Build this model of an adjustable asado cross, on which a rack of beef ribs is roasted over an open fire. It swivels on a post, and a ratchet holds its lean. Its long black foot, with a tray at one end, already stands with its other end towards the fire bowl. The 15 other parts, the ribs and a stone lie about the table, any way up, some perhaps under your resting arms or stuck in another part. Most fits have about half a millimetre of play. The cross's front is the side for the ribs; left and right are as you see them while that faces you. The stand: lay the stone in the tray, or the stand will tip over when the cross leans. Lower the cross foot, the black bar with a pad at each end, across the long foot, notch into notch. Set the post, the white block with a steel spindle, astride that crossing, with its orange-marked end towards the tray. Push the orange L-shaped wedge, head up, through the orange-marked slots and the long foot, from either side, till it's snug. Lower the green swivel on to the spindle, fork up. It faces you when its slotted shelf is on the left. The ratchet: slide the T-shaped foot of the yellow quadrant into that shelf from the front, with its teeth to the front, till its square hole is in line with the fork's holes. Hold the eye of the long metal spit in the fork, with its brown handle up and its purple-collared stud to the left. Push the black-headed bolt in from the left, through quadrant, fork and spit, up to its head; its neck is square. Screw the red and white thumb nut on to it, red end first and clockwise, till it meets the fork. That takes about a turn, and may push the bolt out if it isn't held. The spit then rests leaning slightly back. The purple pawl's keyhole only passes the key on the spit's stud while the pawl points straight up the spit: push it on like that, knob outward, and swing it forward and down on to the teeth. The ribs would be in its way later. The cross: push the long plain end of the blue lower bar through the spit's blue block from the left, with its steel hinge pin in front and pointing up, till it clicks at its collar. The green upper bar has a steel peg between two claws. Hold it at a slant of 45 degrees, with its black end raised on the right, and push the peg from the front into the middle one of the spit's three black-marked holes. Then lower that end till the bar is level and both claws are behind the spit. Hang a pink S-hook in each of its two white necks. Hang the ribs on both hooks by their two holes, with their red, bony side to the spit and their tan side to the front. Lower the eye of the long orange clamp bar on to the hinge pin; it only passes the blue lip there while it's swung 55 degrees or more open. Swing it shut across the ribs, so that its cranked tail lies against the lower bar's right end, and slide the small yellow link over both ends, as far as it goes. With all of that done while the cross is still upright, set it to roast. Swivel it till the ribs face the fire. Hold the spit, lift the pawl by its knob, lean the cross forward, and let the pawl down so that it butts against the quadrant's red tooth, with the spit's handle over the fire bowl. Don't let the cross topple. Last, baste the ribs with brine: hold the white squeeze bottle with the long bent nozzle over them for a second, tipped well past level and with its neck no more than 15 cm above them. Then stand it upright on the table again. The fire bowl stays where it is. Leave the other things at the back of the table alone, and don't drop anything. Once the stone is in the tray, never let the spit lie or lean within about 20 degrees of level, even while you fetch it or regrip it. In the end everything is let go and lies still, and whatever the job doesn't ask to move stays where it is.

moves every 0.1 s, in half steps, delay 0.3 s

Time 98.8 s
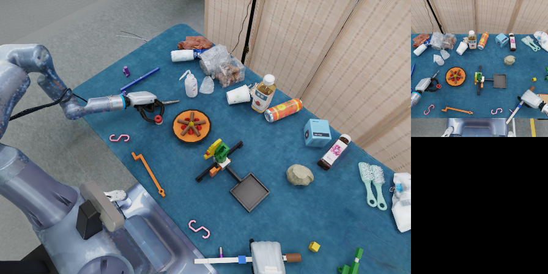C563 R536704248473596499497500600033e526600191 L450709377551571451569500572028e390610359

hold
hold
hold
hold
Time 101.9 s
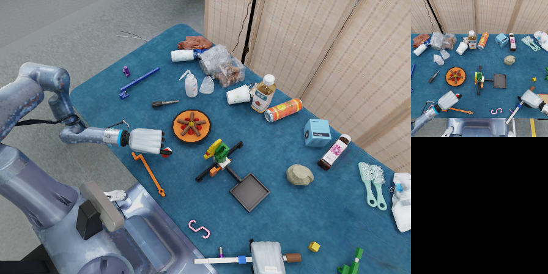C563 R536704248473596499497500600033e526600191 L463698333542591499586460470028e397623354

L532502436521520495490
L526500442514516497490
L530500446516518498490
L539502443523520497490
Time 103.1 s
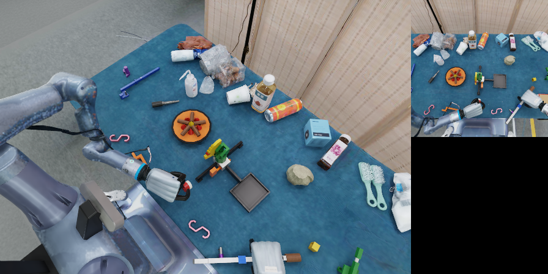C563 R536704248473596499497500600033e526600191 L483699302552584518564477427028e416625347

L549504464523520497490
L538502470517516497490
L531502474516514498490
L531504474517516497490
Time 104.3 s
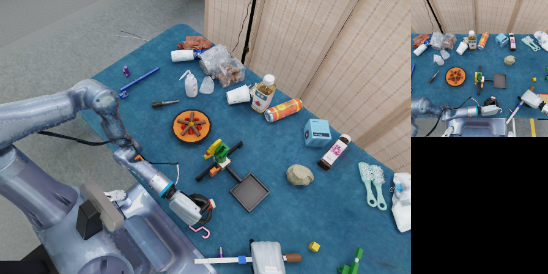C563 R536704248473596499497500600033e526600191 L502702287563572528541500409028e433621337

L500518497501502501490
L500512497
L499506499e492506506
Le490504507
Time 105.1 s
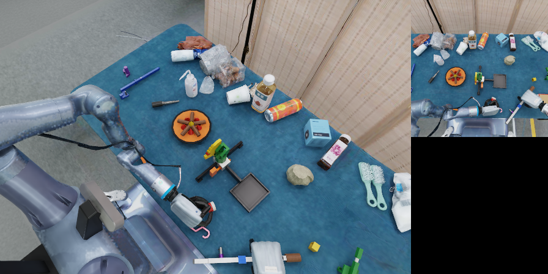C563 R536704248473596499497500600032e526600191 L502706286563572527538501408028e433625335

L499506501503500497490
L499512501
L496512496501502499490
L497510497
L497510497
L499506496
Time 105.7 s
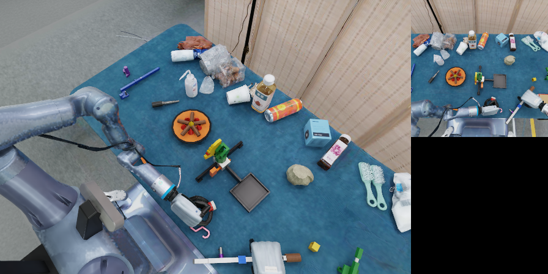C563 R536704248473596499497500600032e526600191 L502707287564571528539502408028e432626335

L499502496
hold
hold
hold
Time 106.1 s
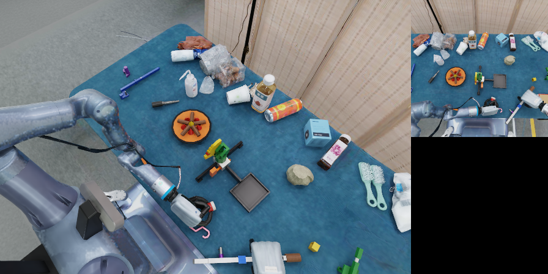C563 R536704248473596499497500600032e526600191 L502709287565571528538502408028e432627334

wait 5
R496510499499498499500
R493520499
R493518499
R494516497
R497516497
R497516497
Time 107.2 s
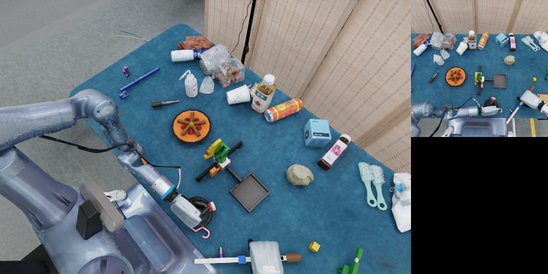C563 R535706248473596499496500600032e526601191 L502709287565571528538502407028e432627334

R496514499
R497512500500500500484
R500512500500500500484
R500508500500500500480
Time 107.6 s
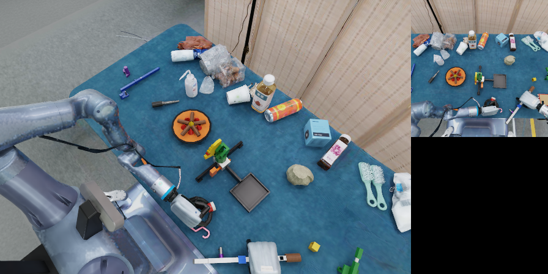C563 R534709248473596499496500600032e526604191 L502709287565571528538502407028e432627334

R499504499500500500487
R499502499500500500491
R499502499500500500491
R499502499500500500491
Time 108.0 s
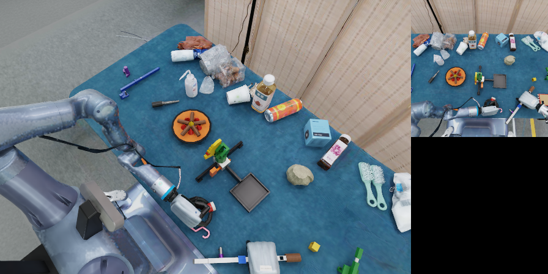C563 R534711248474596499496500600014e526605191 L502709287565571528538502407028e432627334

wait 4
R497472503 L500500500500500500514
R496442507500498497491 L500500500500500500514
R504444510 L500500500500500500512
R502452527507496484491 L496494501499500499523
R489452543511492474491 L493490504500498497522
R485456544513494481491 L494490506500498497514
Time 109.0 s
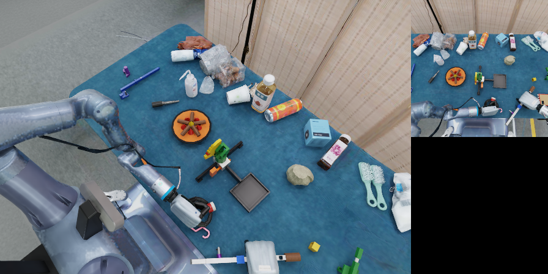C563 R533705248474597498495500600013e526600190 L502709286564571528538502407031e432627334

R486458545511494477491 L479472507496496499505
R482454555512492470491 L462452510496492499500
R477450561515492473491 L462456536489484500500
R484458551512492476491 L471470561480476500500e448496544
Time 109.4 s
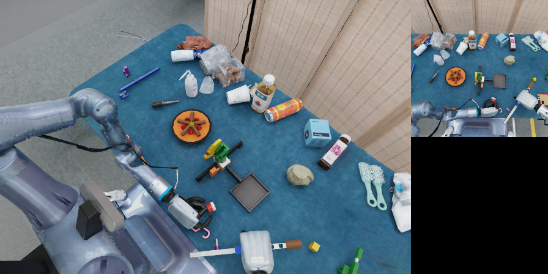C563 R531697256490599503489496599013e525595187 L499708286565571528538502407048e430627336

R485466544511494480491 L477478564484478499500e448504536
R484464545511494480491 L475478560484478499500
R482462547512494479491 L474476564483476497500
R482464544513494481491 L475480563484478499500
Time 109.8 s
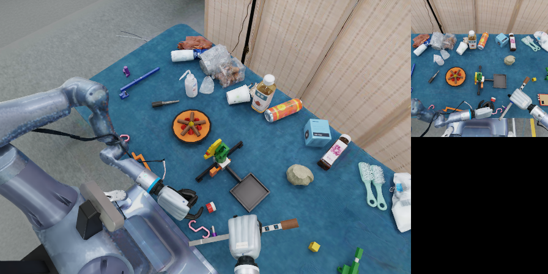C563 R527689266511599512480491598013e523596184 L492701293561574528548494412048e424624343

R482466544511494480491 L475480560484478499493
R484462548511492477491 L473476565483476497493
R482464544511492483491 L475480560486478497500
R482464547512492479491 L475480560486478497500
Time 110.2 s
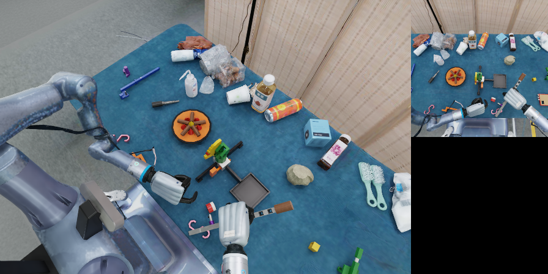C563 R524683275526595519473488595013e522599182 L486698304557578528560484422048e415624349

R481460551512492473491 L470480563482476499500
R481466543511494483491 L477482555487478499500
R482466544511494483491 L477482553487478499500
R482460553512490473491 L474482558483474497500
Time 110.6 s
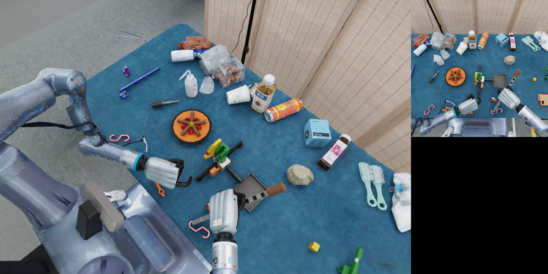C563 R521676284541587528464487592013e521604182 L480694315553581526571475435048e407623352

R481464545513492481491 L479486553489478497500
R482464544511492480491 L479488547487476499500
R481458551512490473491 L477484550484472499500
R482464544510492481491 L481486545489476497500
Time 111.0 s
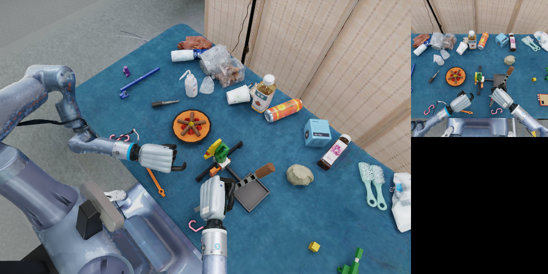C563 R517669293553577537457487589013e521611184 L475692325549584525580469449048e399622354

R484466543510492481491 L481488543489476497500
R481458551512490473491 L478490546486472497500
R484464543511492480491 L481490540489478497500
R484466543511492480491 L481492537489476497500
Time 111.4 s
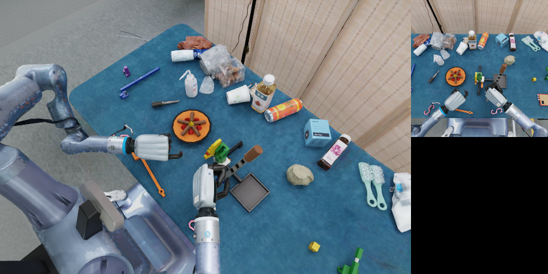C563 R514663301562565544449489586013e521616188 L471690332545586524587464466048e394623355

R484460551512490473491 L479492541486470497500
R484466543511492480491 L483494534490476499500
R485464544510492479491 L483494531490478499500
R482458553512490473491 L479492536487472499500
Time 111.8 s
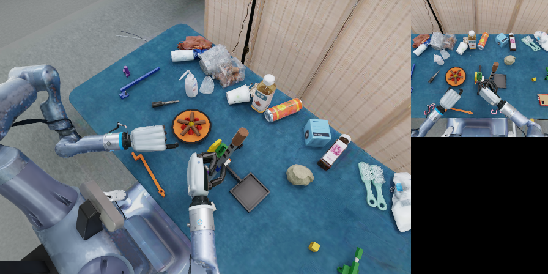C563 R510657310569550553442493581013e522620194 L466689339542588523591461485048e388623354

R484464543511492480491 L482494533490476499500
R493486538508494483491 L483496531491476497492
R501500542508494483491 L482496533489472497492
R502498530507496487491 L476496536484466496500
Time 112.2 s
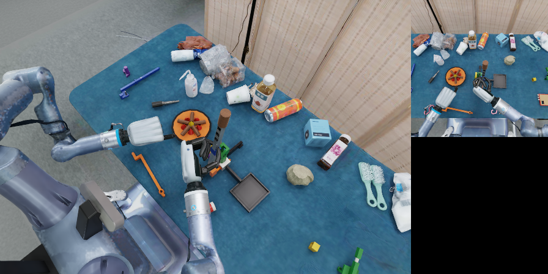C563 R507650319572534560437497577013e523623201 L463688344538590522592460504048e384625353

R499492510506498494491 L474496539483462497500
R501490501 L471496541484462499500
R501492501 L472496543483462497500
R501492501 L469496546483462497500
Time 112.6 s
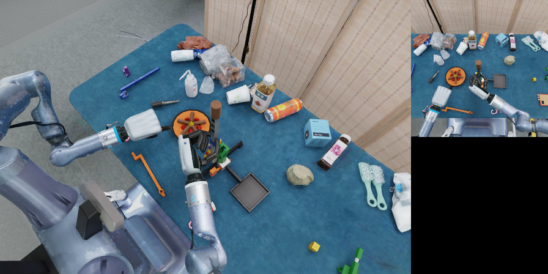C563 R506650325573526564434501575013e524624207 L459688350536591520588460525041e381627351

R501492501 L468494547484462499500
R501494501 L467492551484462499500
R501496501 L467492551484462499500
L461492557484462499500
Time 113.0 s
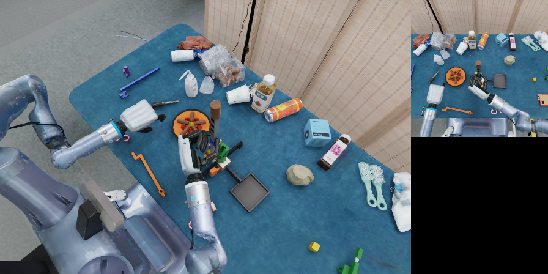C563 R506650325573525564434500575013e524624207 L453687358532593517578464552041e378629349

L461490560484462499500
L458486566486462500500
L460484567486464500500
L469490548492476500500
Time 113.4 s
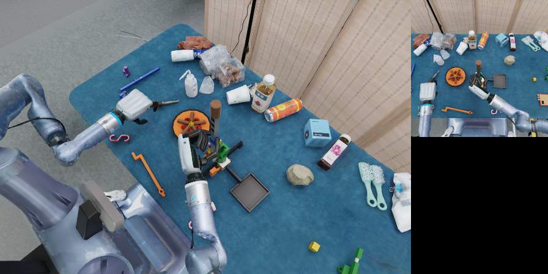C563 R506649325573524564434500575013e524624207 L447686367529595514561471574040e375629349

L472492548492476500500
L470494557487468499500
L474498561487462496500
L482508553486462495500
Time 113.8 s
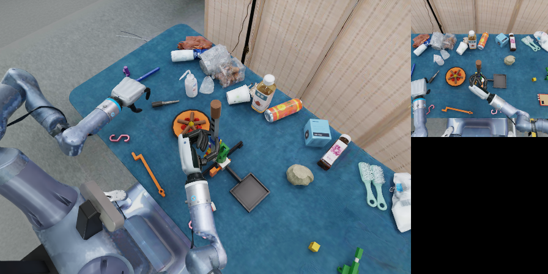C563 R506649325573524564434500575013e524624207 L441684378527596511544478587040e374626351

L493520541486462492500
L500526534487462490500
L510532518489466489500
L513530513491472489500
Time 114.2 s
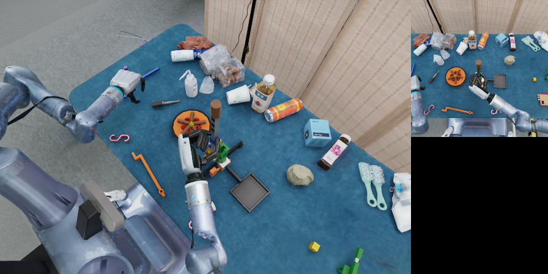C563 R506649325573524564434500575013e524624207 L437685389528596508520486597040e376626351

L513528507494478492500
L509522506494482494500
L509518503496486496500
L504514504499488496500
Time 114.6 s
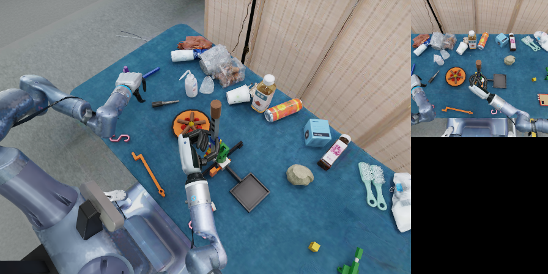C563 R506649325573524564434500575013e524624207 L438691393534594508497492600040e383631349

L506512503497488497500
L504510504497488497500
L506510503499490496500
L503512503497490497500
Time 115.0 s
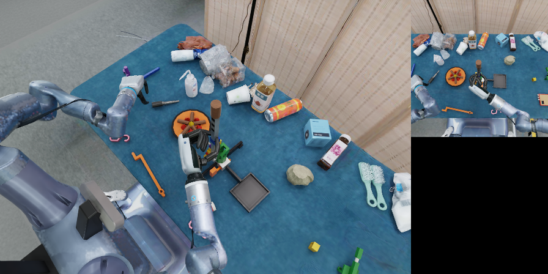C563 R506649325573524564434500575013e524624207 L440695393536593509488496599040e388634347

L503506503
hold
hold
hold
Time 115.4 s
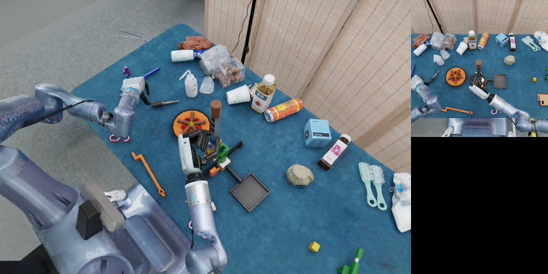C563 R506649325573524564434500575013e524624207 L441698394538592509481498598040e391636346

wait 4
L503510503499498499500
L507518504499496499500
L511522500499496499500
L513518498500496497500
L510514501
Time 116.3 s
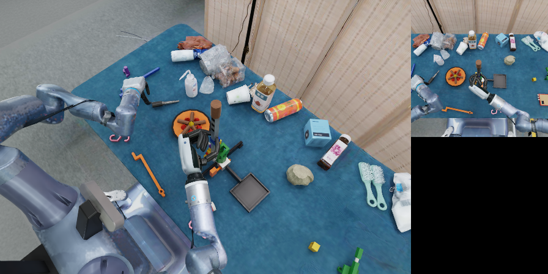C563 R506649325573524564434500575013e524624207 L441699394538592510479498598040e392636346

L510512501499498499500
L508512500
L508514500497498497500
L506510500
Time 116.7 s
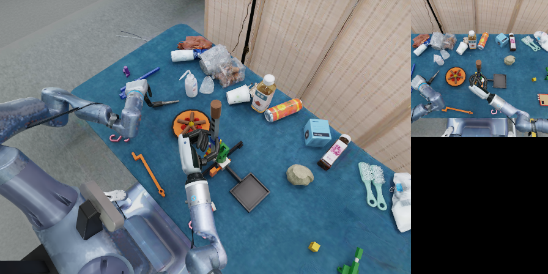C563 R506649325573524564434500575013e524624207 L443702395539592511476499597040e394638345

L504504499
L503502497
hold
hold
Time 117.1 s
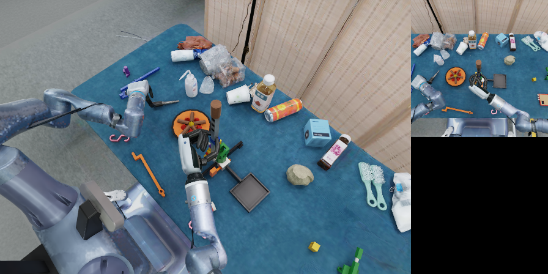C563 R506649325573524564434500575013e524624208 L444704395539591510475500597040e396638344

hold
R507502504
R513502510499502501491
R513500510
R509500508
R507502507
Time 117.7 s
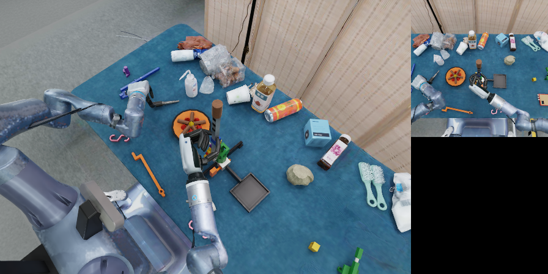C563 R507650326573525564434500575013e524624208 L444704395540591510475500597040e396638344

R509500508
R509498508
R509498508
R509498508
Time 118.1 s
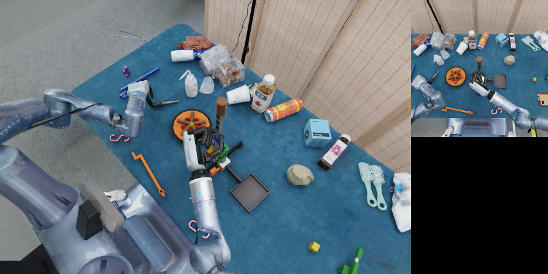C563 R509650328573526563435500576013e525623209 L444704395540591510475500597040e396638344

R509500508
R506498506
hold
hold
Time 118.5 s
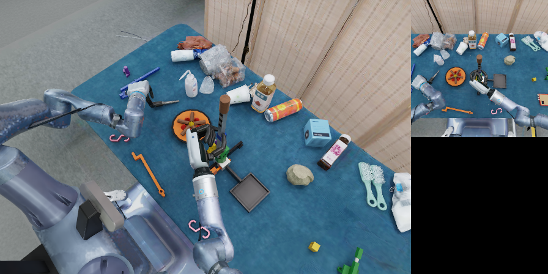C563 R511650329573526563435500576013e525622211 L444704395540591510475500597040e396638344

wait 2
R501500504
R504500507
R507500507
R507498507
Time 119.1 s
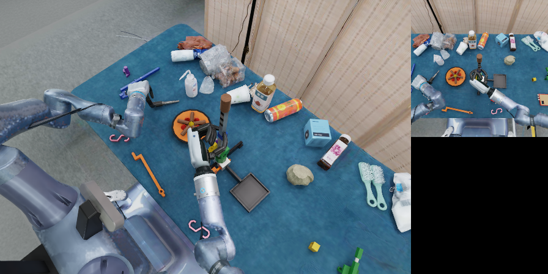C563 R512650330573525563435500576013e526622212 L444704395540591510475500597040e396638344

R504498504
hold
hold
hold
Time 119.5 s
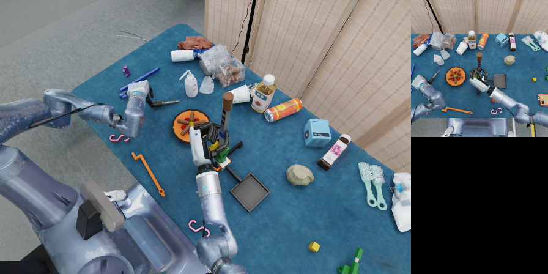C563 R513650331573525563435500576013e526621213 L444704395540591510475500597040e396638344

L504510501
L509518503
L510516501
L508512500
L508512500
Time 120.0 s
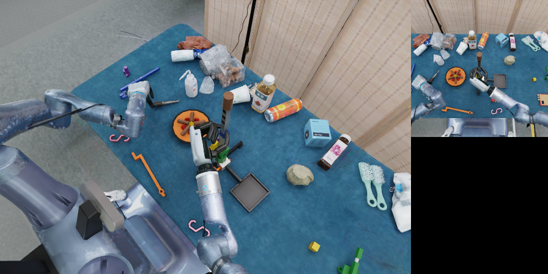C563 R513650331573525563435500576013e526621213 L445706395540591510475500597040e396639343

L508514500
L510512501e518492504
L504506501e514490508
L501504504501500501484
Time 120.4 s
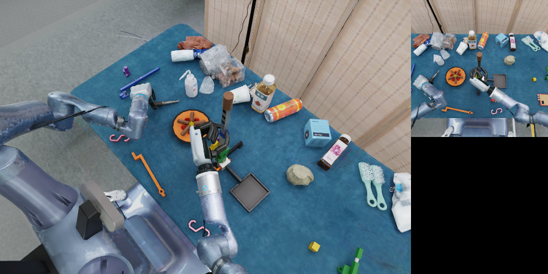C563 R513650331573525563435500576013e526621213 L446709395540591510475500597040e398639342

L499506504501498501484
L501504501500500500471
L503500500500500500479
L501500501500500500484
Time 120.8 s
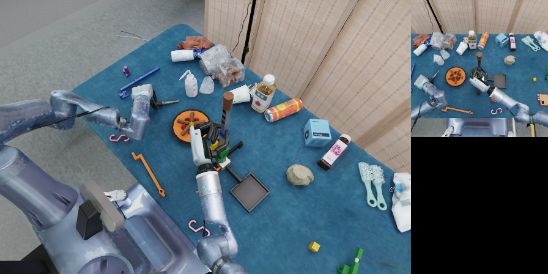C563 R513650331573525563435500576013e526621213 L447710395539591510475500597028e400638343

L501500501500500500484
L500500500500500500484
hold
hold
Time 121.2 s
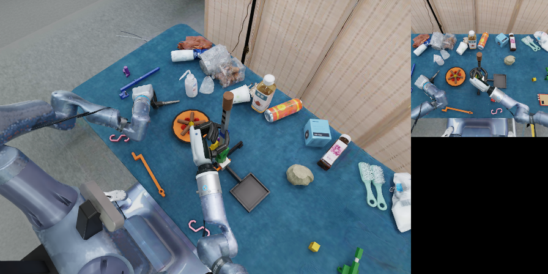C563 R513650331573525563435500576013e526621213 L447711395539591510475500597020e400638343

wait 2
L503470500
L504440499500502497490
L525424491503512491490
L541428478504520487490
L550450465503530489490
L546468461503534491490
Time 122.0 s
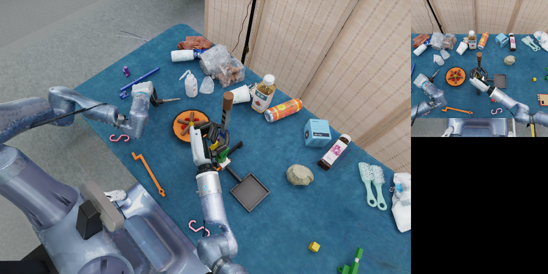C563 R513650331573525563435500576013e526621213 L449703394541591509477501597020e399636345

L528486474501522496490
L528488471503522497490
L538486461503530497490
L547488451503538497490
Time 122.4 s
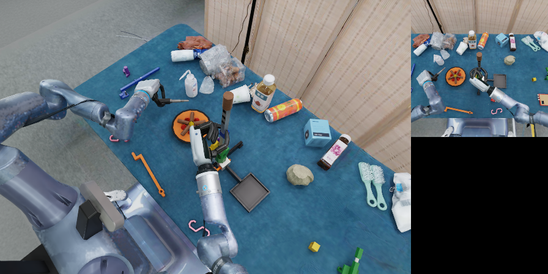C563 R513650331573525563435500576013e526621213 L458694387549587501497501600020e394633348

L545488454503538497490
L545490454503538497490
L545490457503536497490
L545492460501536499490
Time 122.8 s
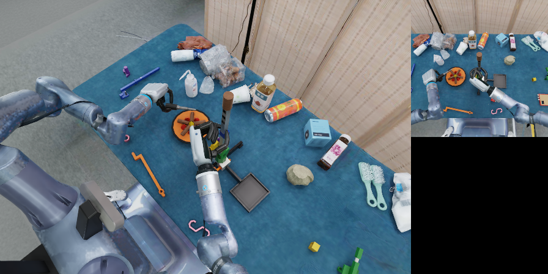C563 R513650331573525563435500576013e526621213 L466692379550586491519499598020e392632349

L545492460501538499490
L548492463501540499490
L546492464501538501490
L528494480501522501490e509474514
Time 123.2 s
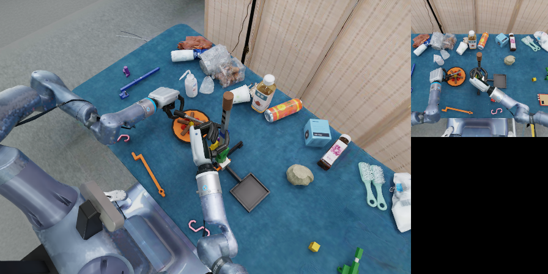C563 R513650331573525563435500576013e526621213 L476691370547586479544498590020e390628352

L525496483500520500490
L525500483501522501490
L529496481501524501490
L517498488499514501490
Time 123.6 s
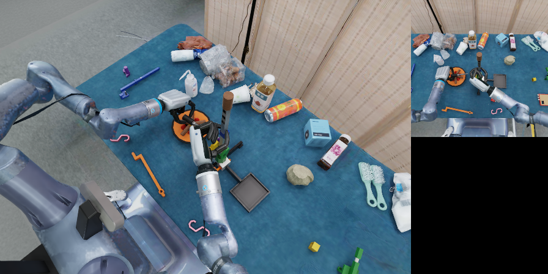C563 R513650331573525563435500576013e526621213 L483690363542586469562498578020e390623355

L513502493500508500490
L511506491501506501490
L514506489501508501490
L513506490500506500490
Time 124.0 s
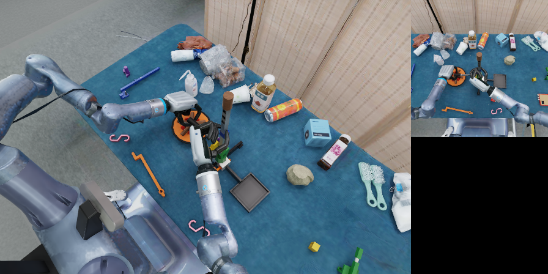C563 R513650331573525563435500576013e526621213 L487690360537586464571499570020e391620356

L510506490500506500490
L511506489500506500490
L511504491500506500490
L507502496
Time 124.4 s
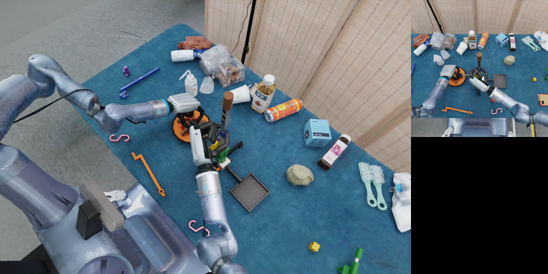C563 R513650331573525563435500576013e526621213 L490691359535586463574499567020e393620356

hold
hold
hold
L504500493
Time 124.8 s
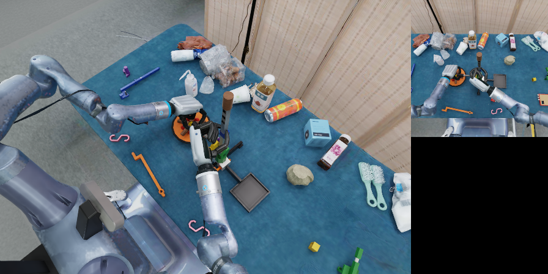C563 R513650331573525563435500576013e526621213 L491692357534586462576499565020e394620356

L510500487503502500490
L511500486
L510500490
L508500491
L508500491
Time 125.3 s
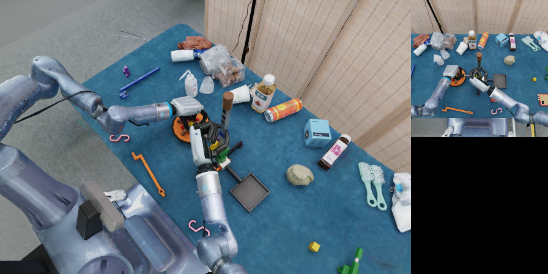C563 R513650331573525563435500576013e526621213 L492692356533586462576499564020e395620356

L507500490
L508500491
L508500491
L508498491
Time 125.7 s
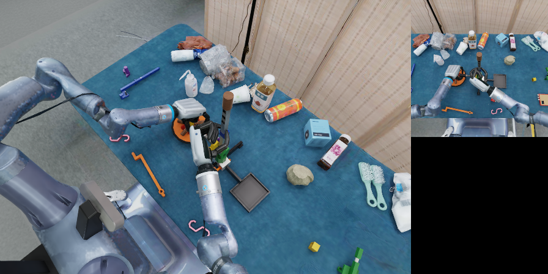C563 R513650331573525563435500576013e526621213 L494692354533587463577498564020e397621355

L508498491
L508498491
L506500494
hold
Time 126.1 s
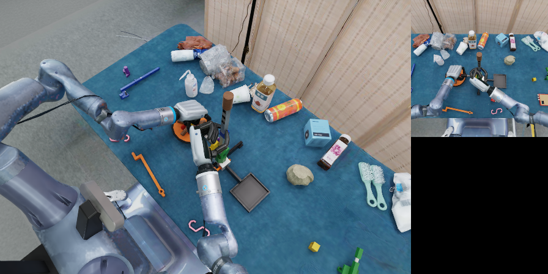C563 R513650331573525563435500576013e526621213 L496692352533587463577498564020e399622354

hold
hold
hold
L507498493
